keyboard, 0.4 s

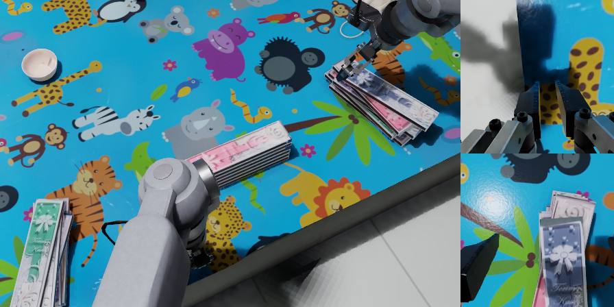R 247 904 728, -24 94 22, 69 1 72, 99. L -51 993 357, 11 99 6, -45 0 89, 15. Camera 1015, 0 86 50, 100 0 0

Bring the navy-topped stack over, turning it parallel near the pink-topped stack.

R> d7 f1 w7 e3 L> x1
